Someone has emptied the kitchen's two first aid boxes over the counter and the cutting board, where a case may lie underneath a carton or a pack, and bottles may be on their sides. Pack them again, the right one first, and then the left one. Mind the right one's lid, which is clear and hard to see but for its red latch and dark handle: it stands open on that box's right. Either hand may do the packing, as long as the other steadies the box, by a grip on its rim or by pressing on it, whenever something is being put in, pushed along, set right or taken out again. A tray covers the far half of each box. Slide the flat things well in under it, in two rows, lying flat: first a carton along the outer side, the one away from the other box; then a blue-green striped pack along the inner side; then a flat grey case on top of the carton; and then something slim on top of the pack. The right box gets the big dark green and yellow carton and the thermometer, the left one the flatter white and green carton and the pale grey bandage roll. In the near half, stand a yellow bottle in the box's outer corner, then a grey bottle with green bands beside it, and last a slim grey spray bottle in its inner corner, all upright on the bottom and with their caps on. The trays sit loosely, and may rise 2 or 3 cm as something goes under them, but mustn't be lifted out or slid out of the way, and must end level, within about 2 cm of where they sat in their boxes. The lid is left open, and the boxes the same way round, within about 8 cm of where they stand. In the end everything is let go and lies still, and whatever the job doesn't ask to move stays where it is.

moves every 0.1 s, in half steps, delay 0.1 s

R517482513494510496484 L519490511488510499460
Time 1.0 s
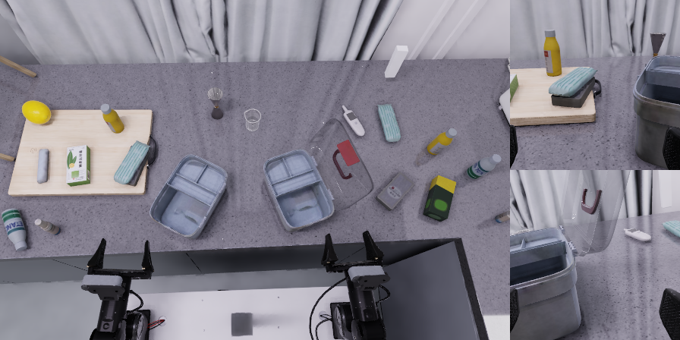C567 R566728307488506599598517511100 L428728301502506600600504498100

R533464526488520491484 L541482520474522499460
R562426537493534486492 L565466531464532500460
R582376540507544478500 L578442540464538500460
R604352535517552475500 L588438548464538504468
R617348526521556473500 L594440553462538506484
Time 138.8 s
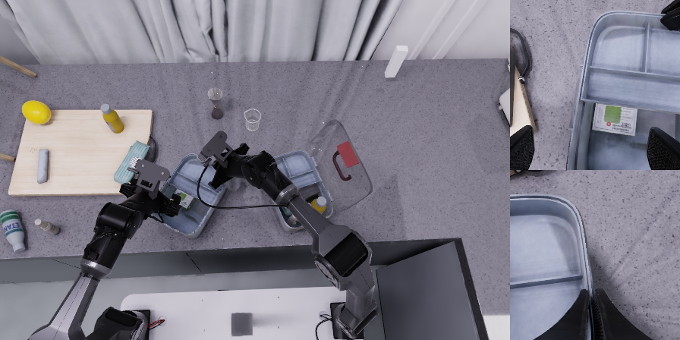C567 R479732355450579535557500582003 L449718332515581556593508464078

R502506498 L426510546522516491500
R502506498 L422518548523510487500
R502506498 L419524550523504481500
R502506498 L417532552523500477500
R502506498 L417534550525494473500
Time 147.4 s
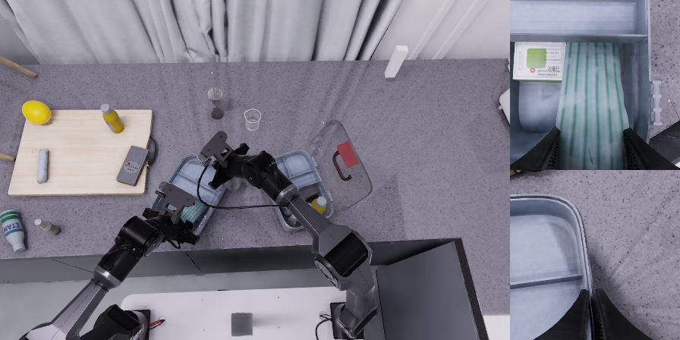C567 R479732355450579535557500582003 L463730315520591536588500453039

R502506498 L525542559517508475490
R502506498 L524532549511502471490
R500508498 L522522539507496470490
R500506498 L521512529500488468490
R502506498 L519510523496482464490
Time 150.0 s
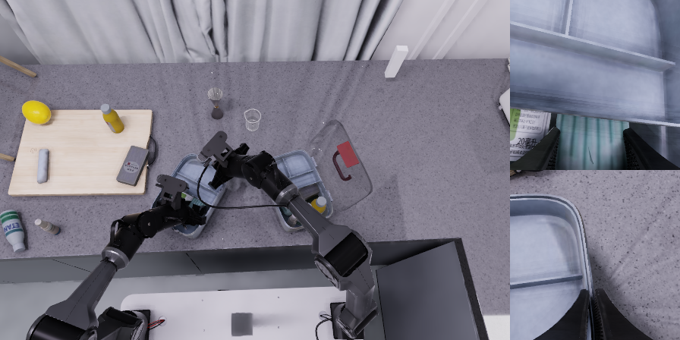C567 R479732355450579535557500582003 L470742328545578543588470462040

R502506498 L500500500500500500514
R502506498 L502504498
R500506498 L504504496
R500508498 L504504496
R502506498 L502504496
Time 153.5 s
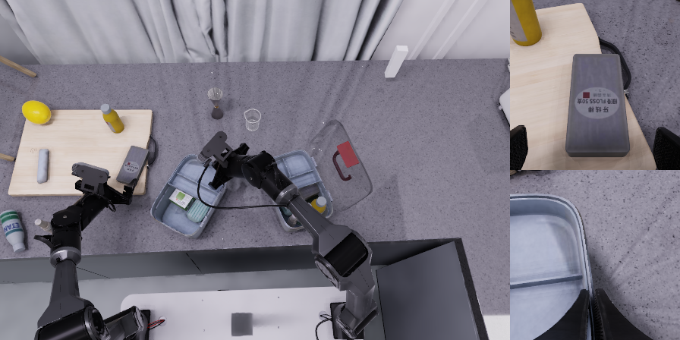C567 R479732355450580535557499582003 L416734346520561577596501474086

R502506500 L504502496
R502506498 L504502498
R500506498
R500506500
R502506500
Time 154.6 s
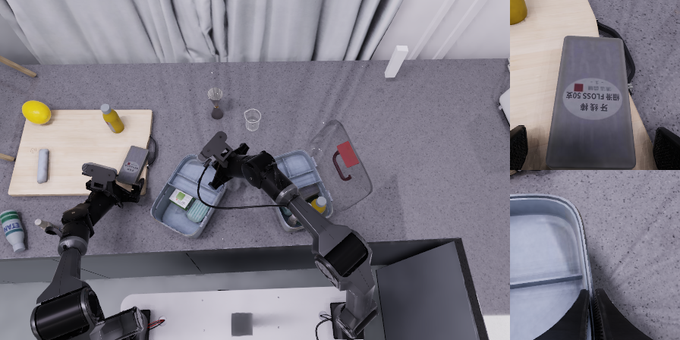C567 R479732355450580535557499582003 L418746351521562576597497475086

R500506500 L506498502
R502506498 L508496500
R502506500 L510496498502506504500
R500506500 L510496498502506504500
R500506498 L508496498
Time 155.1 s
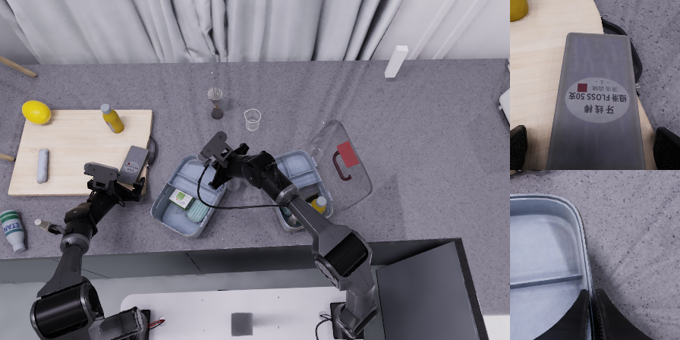C567 R479732355450580535557499582003 L418746352520562576597498476086

R502506498 L506496498
R502506500 L504496500
R500506500 L504496500
R500506498 L502496500
R502506498 L500496500
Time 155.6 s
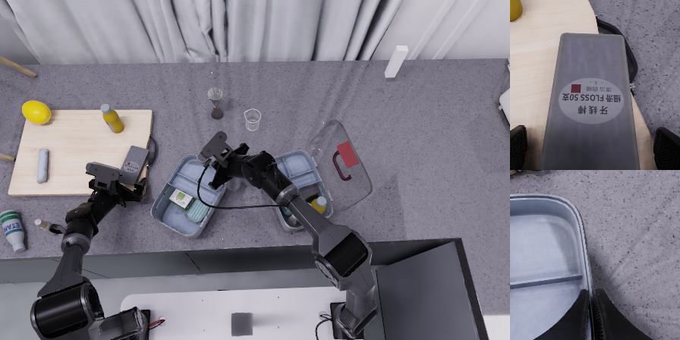C567 R479732355450580535557499582003 L419746352521562576597499474086

R502506500
R502506500
R500506498
R500506498
R502506500
R502506500
R502506498 L500498500500500498460
R500506498 L500500500500500498460
R500506498 L500500500500500500460
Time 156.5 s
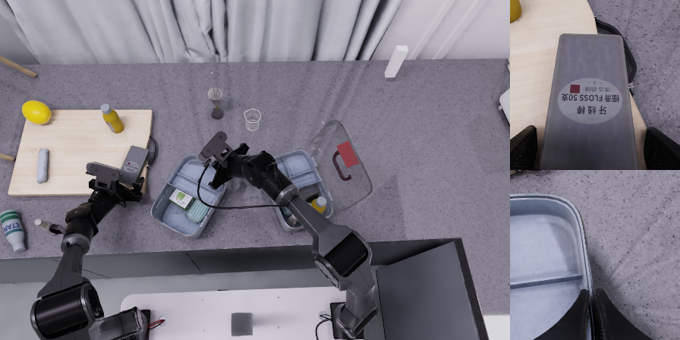C567 R479732355450580535557499582003 L419746352521562576597499474065

R502506500 L500498500500498500460
R502506500 L498500500500498500460
R502506498 L500500500500498500460
R500506498 L502470498
R500506500 L504440494500500498490
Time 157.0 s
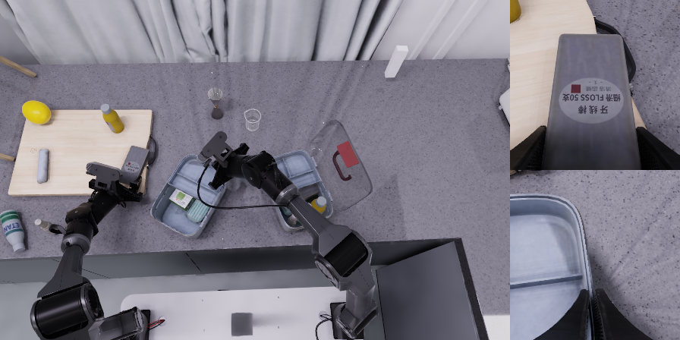C567 R479732355450580535557499582003 L419746351521562576596499474057

R502506500 L523410475496506496490
R502506498 L542396460494510496490
R502506498 L568402429486518499490
R500506500 L581412408480520505490
R500506500 L584428390473522515490
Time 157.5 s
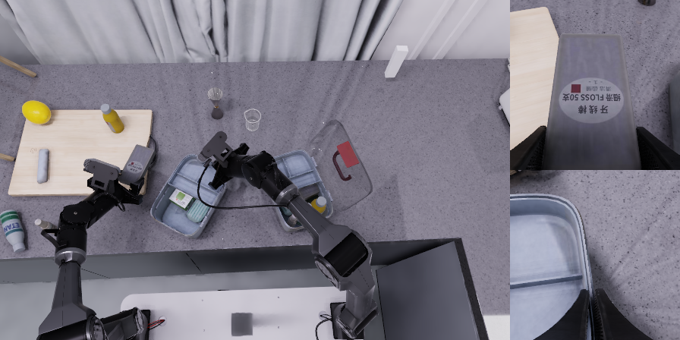C567 R479732355450580535557499582003 L429728342530565570593496464057

R502506500 L580438382473520523490
R502506498 L564454387473512525490
R502506498 L549466396473504525490
R500506500 L528482425475492519490
R500506500 L514490451479484513490
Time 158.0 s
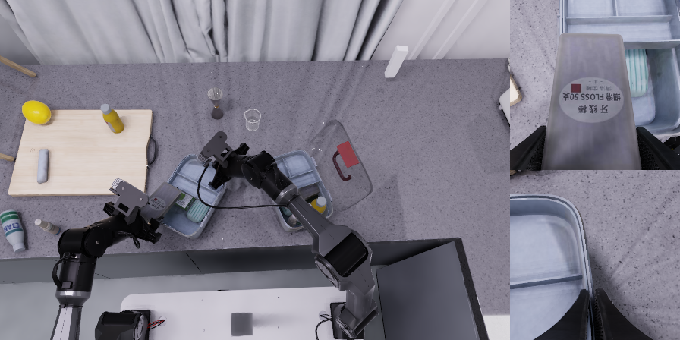C567 R479732355450580535557499582003 L446718314529584546586498449057

R500506498 L506494490492484508490
R502506498 L503494516502490502490
R500506498 L499496524504494502490
R500506500 L499498524
R502506500 L499498524
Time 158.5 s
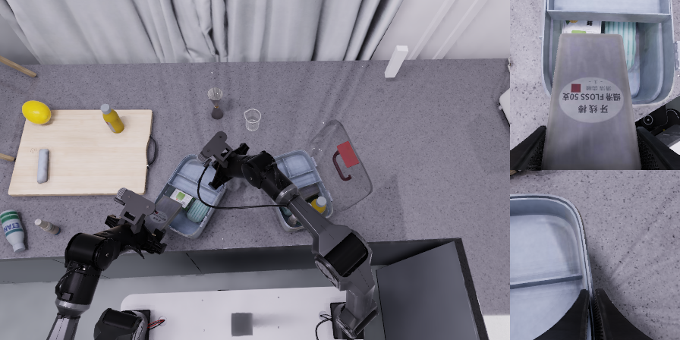C567 R479732355450580535557499582003 L447717308523589541589498455057

R502506500 L499500524
R502506498 L499500522
R500506498 L501502518
R500506498 L501500516
R502506500 L501498512
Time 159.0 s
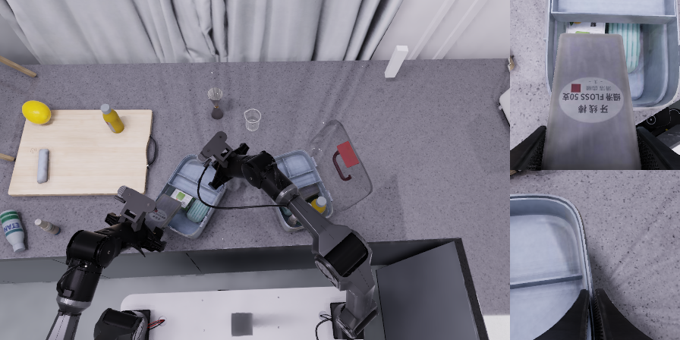C567 R479732355450580535557499582003 L447717309521589540589499455057

R502506500 L501496512506500498490
R500506498 L502496508
R500506498 L502498506
R502506500
R502506498
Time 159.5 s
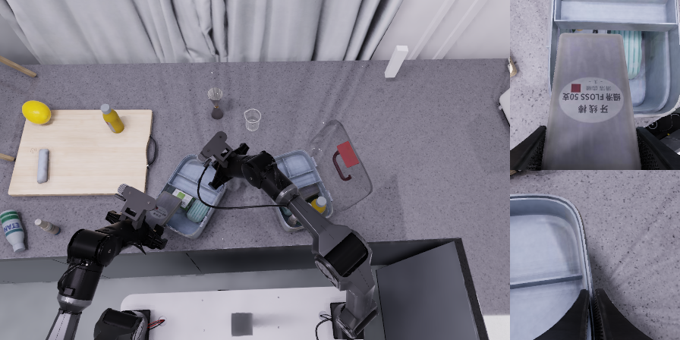C567 R479732355450580535557499582003 L447717310521588542589500455057

R502506498
R500506498
R502506500 L508522508492500502490
R502506500 L515544521484502503490
R500506500 L522558531484502505490
R500506498 L524562537486502505490
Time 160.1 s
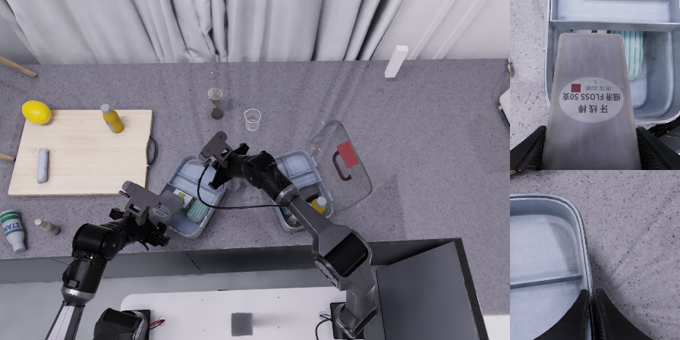C567 R479732355450580535557499582003 L448720313521590539589499454057

R502506498 L528556543496498502490
R502506500 L530550548506494498490
R500506500 L532544550516492493490
R500506498 L535536558527488489490
R500506498 L535530554531488487490
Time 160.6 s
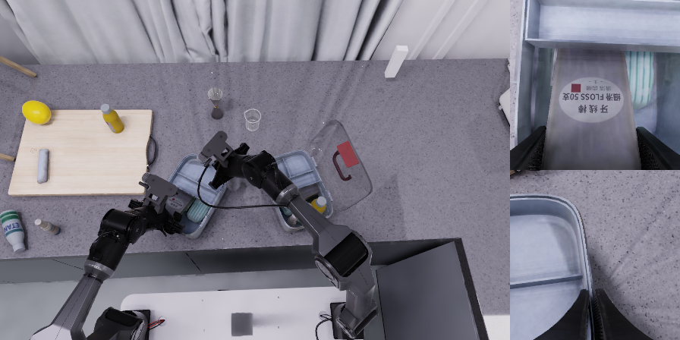C567 R480732355450580535557499582003 L454732322521590539590498456058

R500506498 L535524552535486488490
R500506498 L528512543532488492490
R500506498 L520504535528490495490
R500506498 L511500527524498501490
R500506498 L507498524524504507490
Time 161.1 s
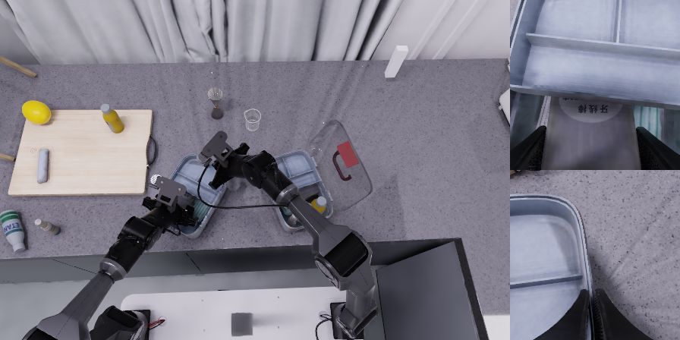C567 R480732355450580535557499582003 L460738330522579557593501464058

R500506498 L503496516518504509490
R500506498 L500492510512504505490
R500506498 L498492504508502502490
R500506498 L498492502506502502490
R500506498 L498490502506502502490
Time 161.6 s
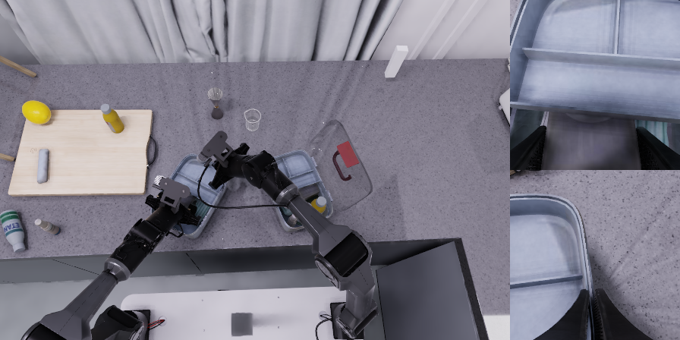C567 R480732355450580535557500582003 L461739333520576562593506463058

R500506498 L498490502506502502490
R500506498 L498492502
R500506498 L498492502
R500506498 L498492502
R500506498 L498492502
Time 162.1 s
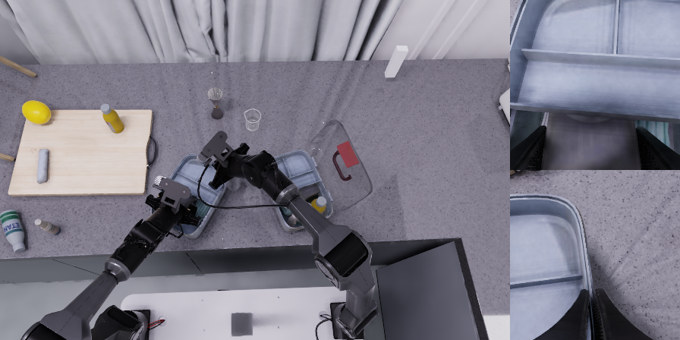C567 R480732355450580535557500582003 L461739333520576562592507462058

R500506498 L498492502
R500506498 L498494500
R500506498 L498496500
R500506498
R500506498
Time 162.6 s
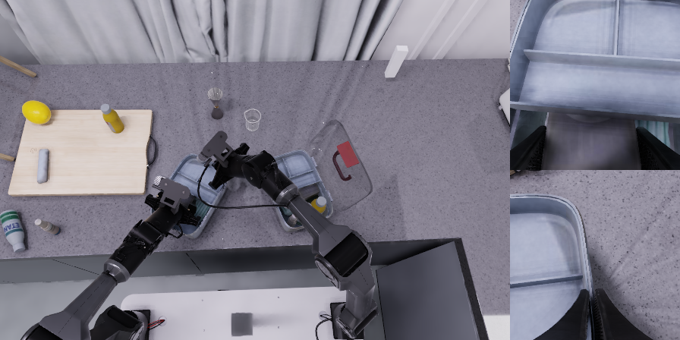C567 R480732355450580535557500582003 L461738333520575563592508462058

R500506498
R500506498 L502500500500500498514
R500506498 L502500500500500498509
R500506498 L502500500500500500507
R500506498 L498504500
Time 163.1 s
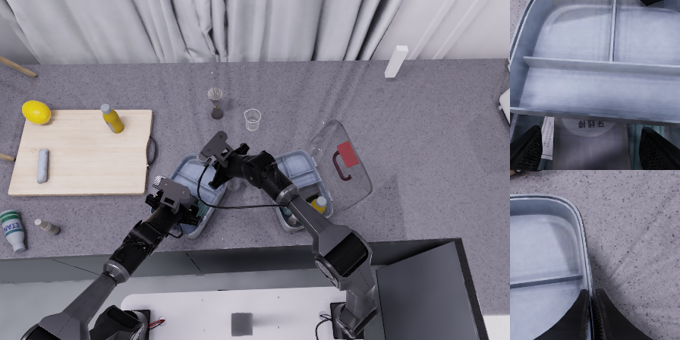C567 R480732355450579535557500582003 L461737333521574564592507462066

R500506498 L498506500
R500506498 L498506500
R500506498 L496496492
R500506498 L493486484
R500506498 L495486480492492498460
R500506498 L499488480484486491460
R500506498 L509490478477478485472
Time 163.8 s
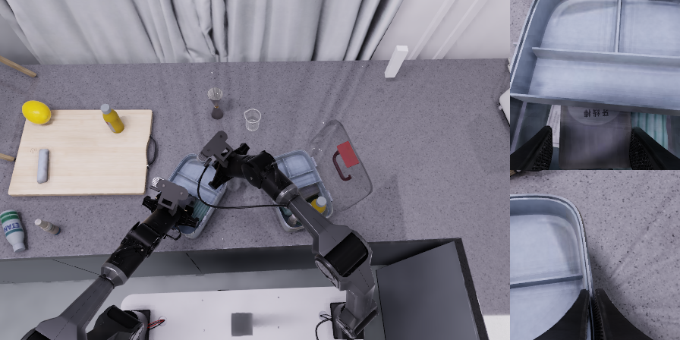C567 R480732355450579535557500582003 L459736331518576563593507464042

R500506498 L515490475473472481491
R500506498 L519494471467468478500
R500506498 L519500471465466480500
R500506498 L520506469463464484500
R500506498 L518510467461464486500
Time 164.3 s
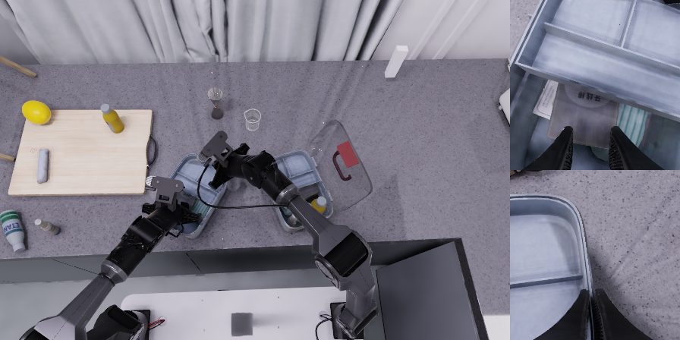C567 R480732355450579535557500582003 L461733327516584552598491484024

R500506498 L516516469460466490500
R500506498 L515520471462468494500
R500506498 L515526473464472500500
R500506498 L511530477466478504500
R500506498 L507526480476486505500
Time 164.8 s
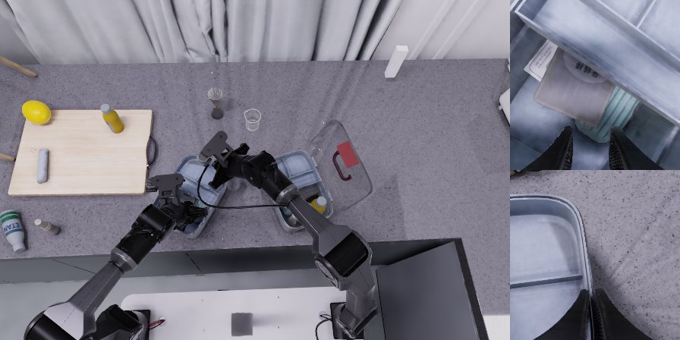C567 R480732355450579535557500582003 L463735324510592537599485509024

R500506498 L505518482484494503500
R500506498 L505512484490498504500
R500506498 L503508486492498504500
R500506498 L503508486492498504500
R500506498 L501508486492500504500
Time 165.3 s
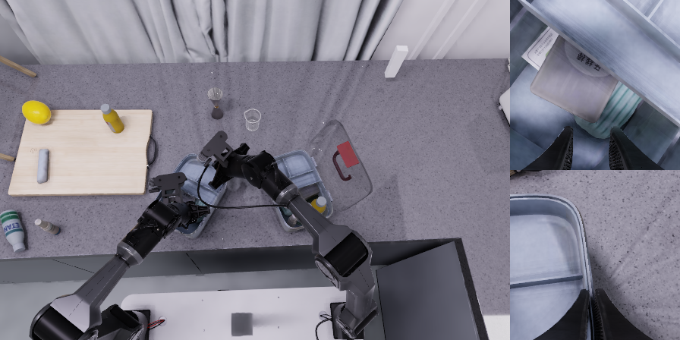C567 R480732355450579535557500582003 L464737323508595532598487514024

R500506498 L500508490494500504500
R500506498 L500506494
R500506498 L500502496
R500506498
R500506498
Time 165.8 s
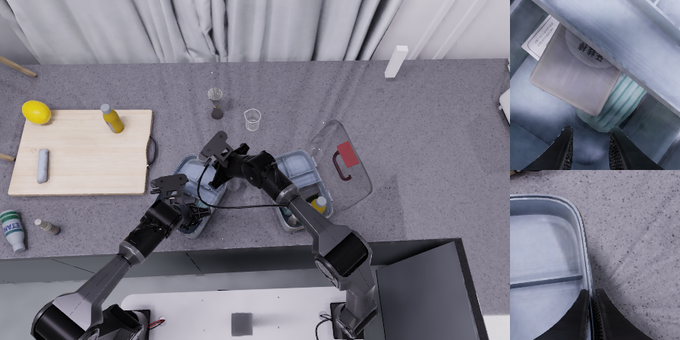C567 R480732355450579535557500582003 L464738321507596529598489515024

R500506498
R500506498
R500506498 L502500500496500500500
R500506498 L504500498490500502500
R500506498 L506512498486500503500
R500506498 L504524500484500505500
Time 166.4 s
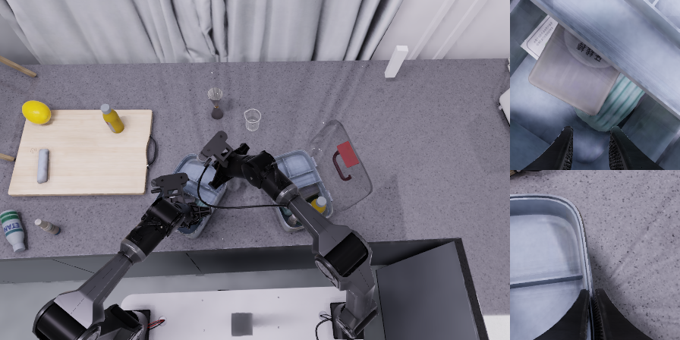C567 R480732355450579535557500582003 L464738322506596526598490515024

R500506498 L500530502484502505500
R500506498 L498528504488502505500
R500506498 L490518506492500506500
R500506498 L484508505494500508500
R500506498 L474504507496498510500
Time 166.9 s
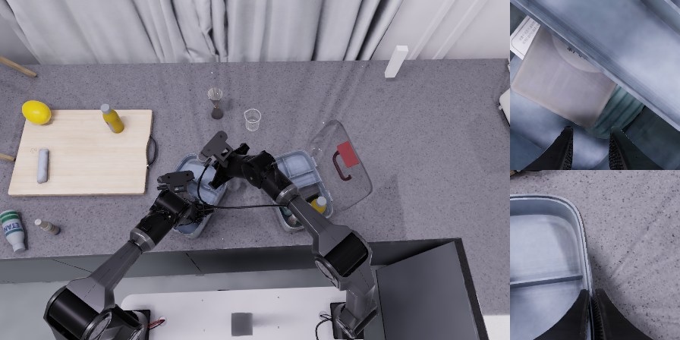C567 R480732355450579535557500582003 L465742322503598519599494515024

R500506498 L467500510497498512500
R500506498 L467498514501500512500
R500506498 L469498519503500512500
R500506498 L479500521508500506500
R500506498 L487500525510500502500
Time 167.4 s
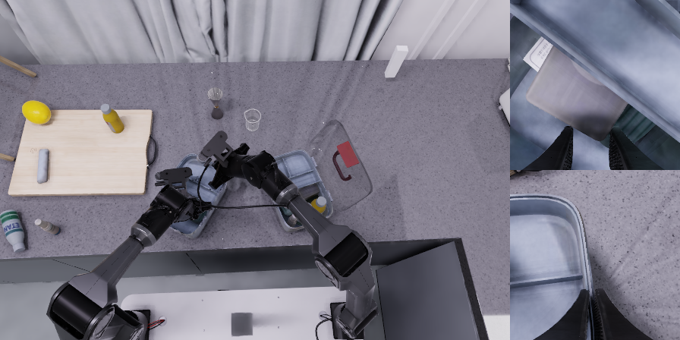C567 R480732355450579535557500582003 L462743325498598518599499516024

R500506498 L491500522508500502500
R500506498 L491502516
R500506498 L492500510
R500506498 L492500508
R500506498 L492500508
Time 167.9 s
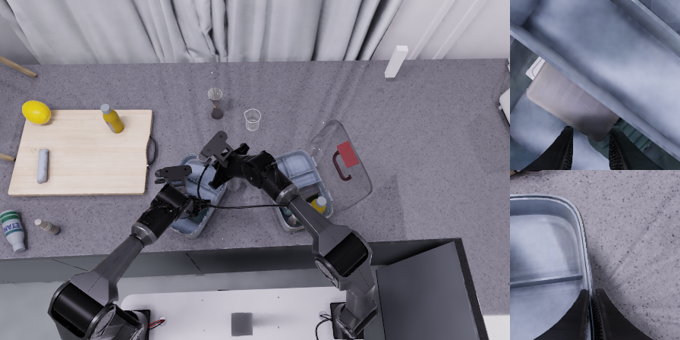C567 R480732355450579535557500582003 L462743327497598521599500515024

R500506498 L492498508
R500506498 L494498506
R500506498 L494500502
R500506498 L496500500
R500506498
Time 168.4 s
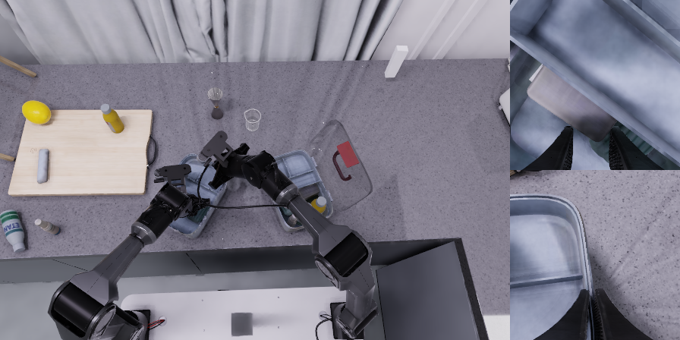C567 R480732355450579535557500582003 L461743328497598522599500516024

R500506498
R500506498
R500506498 L498482500508506496500
R500506498 L498464502518510493500
R500506498 L498448504524518491500
R500506498 L500442506528522493500
R500506498 L500440508530528497500
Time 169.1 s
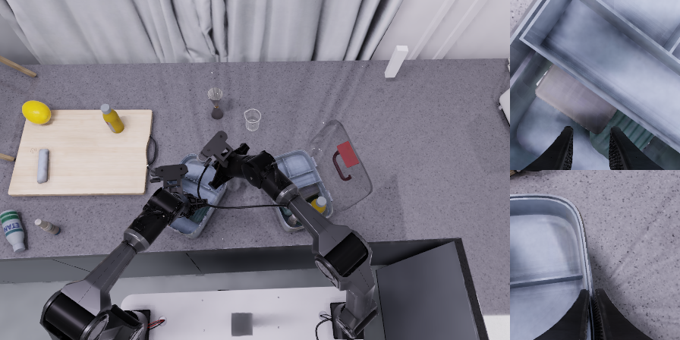C567 R480732355450579535557500582003 L460738328501595530599495511024

R500506498 L500440508532530502500
R500506498 L497432512536538510533
R500506498 L497424514541544514533
R500506498 L471428521539544518520
R500506498 L447436525535540520500
